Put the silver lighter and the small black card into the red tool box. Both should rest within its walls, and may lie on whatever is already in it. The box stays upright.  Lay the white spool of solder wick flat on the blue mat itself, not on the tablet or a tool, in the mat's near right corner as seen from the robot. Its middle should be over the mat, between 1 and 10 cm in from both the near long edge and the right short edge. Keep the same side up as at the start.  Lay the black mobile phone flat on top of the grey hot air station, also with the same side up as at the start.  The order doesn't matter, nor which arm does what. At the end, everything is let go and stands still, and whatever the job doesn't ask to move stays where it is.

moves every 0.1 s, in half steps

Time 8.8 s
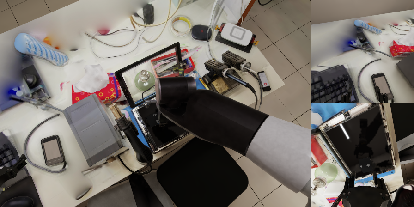C576 R508670286494600497508497400052e564567241 L393663248493577564599496516069e372631134

R498502498500490498500 L529510504498496500500
R498502498500490500500e502506502 L533510504498496498500e493494521
R498502500502490500500e504506500 L533510504498496498500e487490522
R498504498500490500500 L523510503499496504500
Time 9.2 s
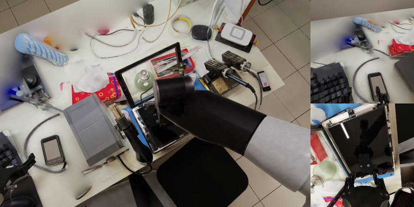C576 R507670286495600497516498401052e564567241 L398665248491578562598496519069e373632138

R498504496500490500500 L529510504498496500500
L523506503
R498504496500494500500 L519508504500496500500e500500512
R498506496500490498500 L519516504500494502500e502502514
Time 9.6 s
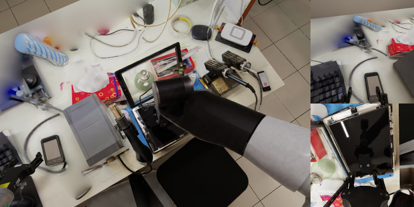C576 R507670286495600497521498402052e564567241 L403667249489578561597497522069e375634141

R498510496500490498500 L525518503500496502500
R496510497500490498500 L525518503500494502500
R498510498500490498500 L527518503500494500500
R498508496500490498500 L527520503498494500500
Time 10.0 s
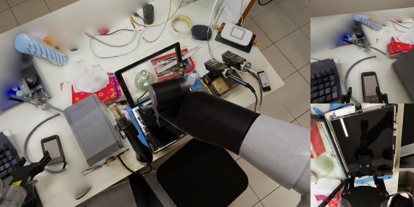C576 R506672285496600497528498404052e562567242 L407671250485578561596498527069e378637143

R500508496502492498500 L524518501
R498508496502492498500 L525514503500496500500
R498506496500492500500 L519512504
R498512498500494500500 L515516504500496500500
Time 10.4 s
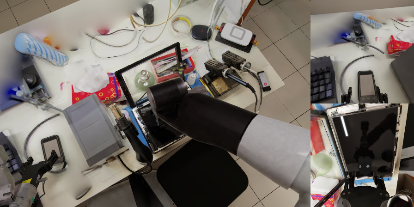C576 R505673285497600498533499406052e561567242 L411673250482578560596499529069e382640145

R498516498 L509516505
R498518498500496498500e485498506 L508516503
R498514498e485496506 L507514505500498500500
R500512500502496498500 L507514505
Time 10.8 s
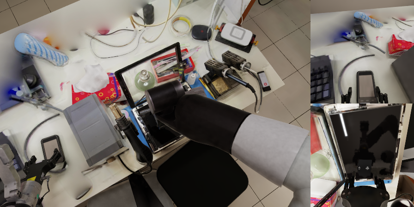C576 R505676284498600498535499406052e559567243 L412676251481578560595499531069e384641146

R498510500 L506512503500498500500
R498512498500496500500 L504510503
R500510498 L506510503e518512500
R500510500500498498500 L506510503500498500500e522514499
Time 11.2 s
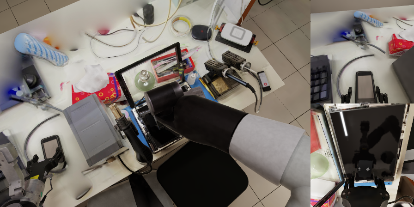C576 R505678284498600498537499407052e559568244 L412678252480577560595500532069e386642146

R500510500 L506510503
R500510500500496500500 L504508503
R500510500 L502508504500498502500
R500510500502498498500 L504508503
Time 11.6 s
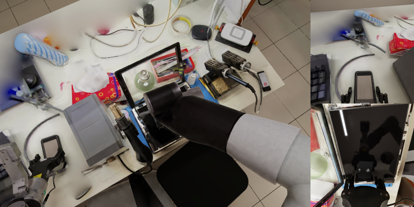C576 R504680284498600498538499408052e558569244 L413679253479577560594501533069e388644146

R500508500 L506508503
R500508498500498500500 L504508503e524514495
R500510498500496500500 L505508505e528516495
R500510498 L506510501500496498500
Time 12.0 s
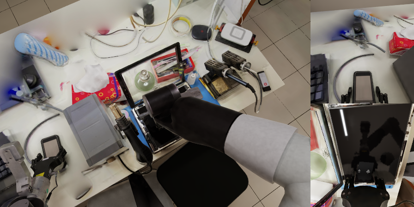C576 R504681284498600498540499408052e557569245 L414681253478577560594501533069e391645146

R500508500 L502506502
R500504500 L502504500
hold
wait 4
R500504500 L498504500500498500500
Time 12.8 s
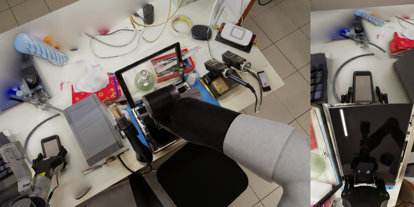C576 R504682284499600499540499408052e557570245 L414681254477577560594501535069e392646146

R498510500 L496510502500494500500
R498512500 L497510504
R498510498 L499510506
R500506498 L497510510e522510497
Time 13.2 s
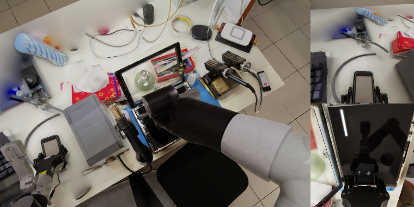C576 R504683284499600499540499408052e556570245 L413684255476577559593501537069e393647146

R500504498 L496510513e526512497
L499512506
R500502498 L497508504
L497504504
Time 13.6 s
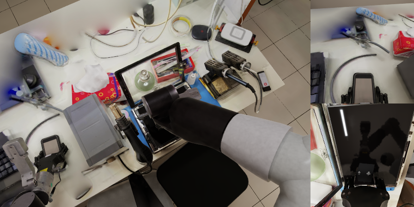C576 R504683284499600499540499408052e556570245 L413685256476577559593501537069e396648146

L497504504
L499504504
R500502498 L498502502500500500477
R500500498 L498500502500500500477
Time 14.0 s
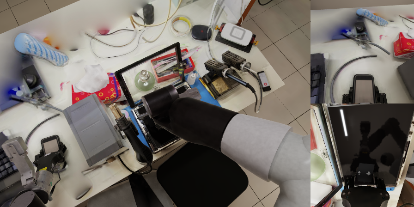C576 R504683284499600499540499408052e556570245 L412685257475576560593501537062e396648146

L500498500498500500484
R500500498500498500468 L500498500498500498485e518508498
R500500498500498500468 L500498502500500498485e516506496
R502502498500500500479 L500500500500500500485
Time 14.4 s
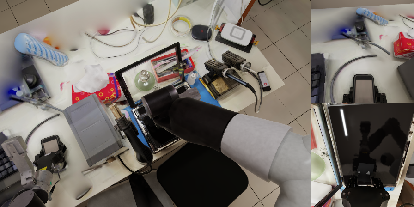C576 R504683284499600499541499409036e556570245 L412685257476577559593501537061e398649146

R502500500500500500485
R502500500500500500485
R502500500500500500485
R502500500
R500502500 L500500502
R500502500 L499502504
R500504500 L499504504
R500500500 L500500500
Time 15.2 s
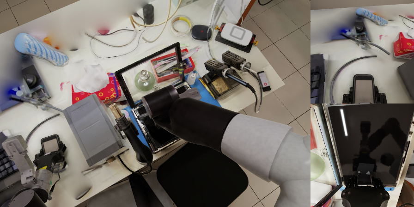C576 R504683284499600499541500409036e556570245 L412685257476577559593501537061e398649147

L500500500
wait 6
R500488500 L500494500
R500476502 L500488500
R501468506500502500490 L500484502
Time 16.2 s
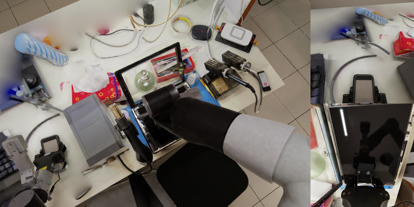C576 R504681284499600498541499409036e557569245 L412685257476578558593502537061e399649147

R503468508500504502490 L500482504
R503474506500504502490 L500484504e522508495
R505474507498508502490 L499486504e523508493
R507474511496512502490 L502492502
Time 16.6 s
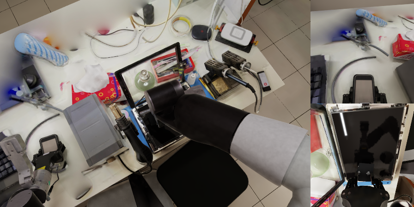C576 R505676284498600497537498407036e559567243 L412682257476577558593502537061e401650147

R510472517496514502490 L500492502502502500490
R508470517498514502490 L500492500
R506470519498512502490 L498492500
R506470517498512502490 L496492500e516506496
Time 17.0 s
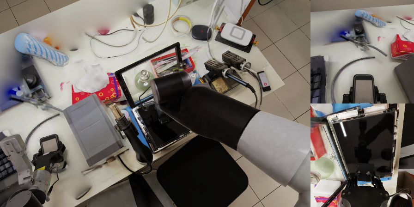C576 R508671287496600495528496404036e560566242 L412682257476577559593502535061e402650147

R504478514498510502490 L496492500e516506496
R506482515498512502490 L502490502
R510482519497518504490 L502486502502502498490
R513478523497522504490 L500484502
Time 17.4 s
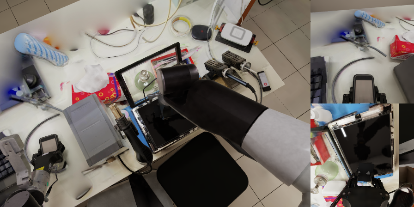C576 R510668290494600492518494402036e561566242 L413680257477577559594501535061e403651147

R511482521496518502490 L496486502
R509484521496518502490 L496484502502502500490
R511486523497522504490 L499480504502504500490
R513486525497524504490 L499478504502504502490
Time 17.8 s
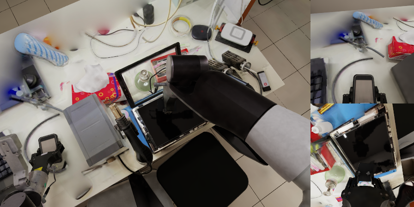C576 R513665294491599491504491400036e562566242 L413678257479577560595501532061e403650147

R510490517496518502490 L496484502
R508490517496518502490 L496484502502504500490
R511490521497522504490e506516501 L496482502
R513490525497524504490e508518501 L497478504504504500490
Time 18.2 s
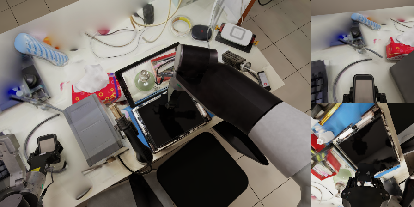C576 R516664298487599490489488401036e563568242 L413675257481577561595500530061e402650147

R510494515497516504490 L498484502
R508494515497516504490 L496484502502502500490
R511492521495522505490 L498480502502504500490e475490507
R515492524497524504490 L499476504502506500490e469488508
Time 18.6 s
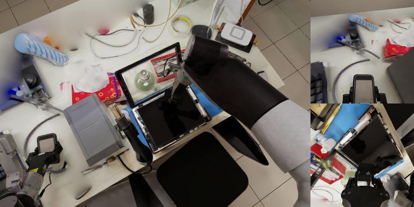C576 R519663302483598489476485404036e563570242 L414673257484577561596499527061e400649148

R513494525497524506490 L497476504502506502490
R513492525497526506490 L499476504502506500490
R515494524497526506490 L499476504504506500490
R508496515499514504490 L495482505e461482507
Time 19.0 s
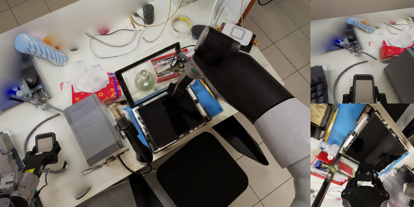C576 R522662306477597490461481410036e563572242 L415669258487577563597498522061e397648149

R510496515499516504490 L498484502502504500490e453478510
R511494521497522506490 L496480502502508504490
R515494526499526506490 L499476504502508502490
R508496515498516502490 L500484504
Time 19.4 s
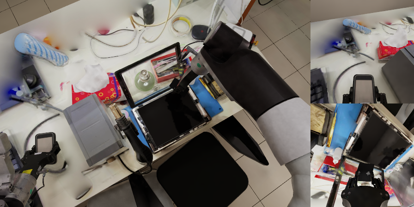C576 R524661310473596492449479417036e564574242 L415667258490577563598498517061e390645150

R508496515499516504490 L497482504502502500490e459474509
R509494521499522506490 L500480504502506500490e447466511
R515494526499526506490 L493476505504508503490
R508496517499514504490 L498484502
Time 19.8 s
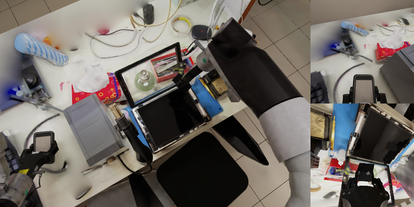C576 R527661314469595495438476425036e564575243 L415664259493576564599497514061e383640152

R508498515499514504490 L500486502502504500490
R509496521499522506490 L502480504502506500490e461468511
R513496527499526506490 L503476506502506500490e451460514
R510496515500516504490 L495482505
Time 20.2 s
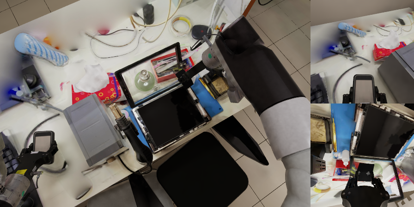C576 R529660317466594498429473434036e564577243 L416661259496576565599497510061e378636154

R508498515500516504490 L500484504502504500490
R509496521499522508490 L504482501502508500490
R513496527499526508490 L502478504504508500490e467468506
R515496526501526506490 L500476504504506500490e463462509
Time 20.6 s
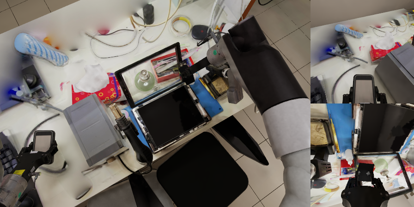C576 R532660322462592504421470446036e564579243 L418658259500576565600496505061e375632155

R515496526501526506490 L499476504502508502490
R513496525501524508490 L503478506502508500490
R513498525501526508490 L505478505502508498490
R513498525499528506490 L507474505502508498490e475468509
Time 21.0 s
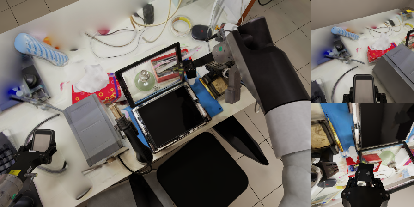C576 R535660327459591512414466462036e565581242 L419655259505576565600495499061e371629156

R511498523499524506490e498502502 L505474505504506500490e473464509
R509498525501524508490 L503474506504506501490
R514498529502526504490 L509474505502508500490
R509496523501524506490 L511476505502508500490
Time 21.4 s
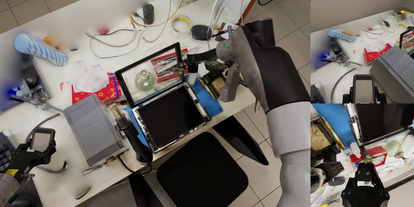C576 R538660332459589520410463478036e566583242 L421651260508575565600495493061e368624158

R507498523501524508490 L509474507504508500490e481470510
R509500525501526508490 L511474505504508500490e479466511
R509500523501524506490 L505474505502506502490
R509500523501526506490 L513476504502508500490
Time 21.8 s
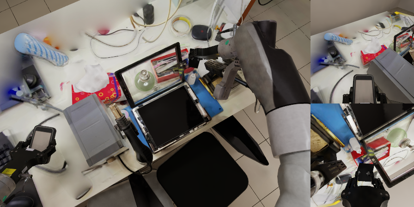C576 R540660337460587528409459495036e566585242 L423647261512574566599494488061e365619160

R505498528501528508490e496500502 L515474506502508500490
R503500522499522506490e494498503 L513478506e490476513
R505500522499522504490 L513480508502502500490e490474517
R495500525499528508490 L517480508502502502490
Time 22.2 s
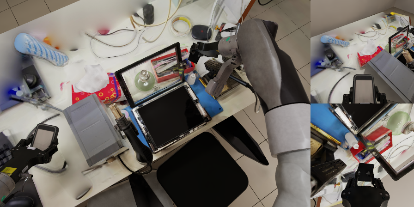C576 R541660342462585535411455513036e566586242 L426643262515574565599494484061e365616164

R497502521501522506490 L515484508
R490502517499522506490 L521482507502504500490
R488504520497528508490 L521482507e497478521
R486502516497520508490 L519484506e494474519
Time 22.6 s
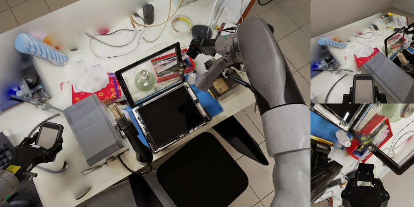C576 R541661346465584541417452529036e565588242 L430640263516574565598494482061e365614168

R481504512495520509490 L515482508
R480506515495528511490 L519482508502502500490
R479506511495520509490 L519482508
R482504502497510506490 L519490508e501480522
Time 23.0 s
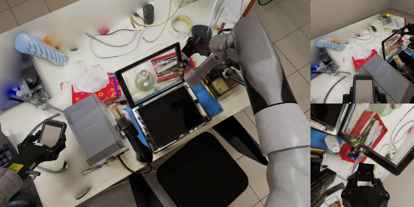C576 R538663348467584543426449543036e564589243 L434638264517574565598494481061e366612172

R486500504497508506490 L525494509500498502490e504476530
R488502500497508506490 L529494508
R488502501497508504490 L531494508500498504490
R488502500497508504490 L529496508
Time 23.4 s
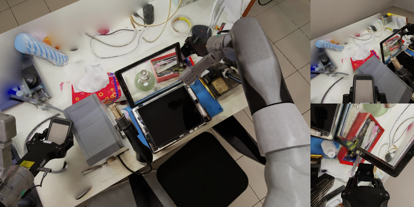C576 R536663348467584543430448549036e563590243 L439638265514575565599497483061e368609178

R488500501497508504490 L532494510e510474533
R486502500497506506490 L529494508500498502490e506464533
R488502501497508506490 L528492511
R492500501 L519494508
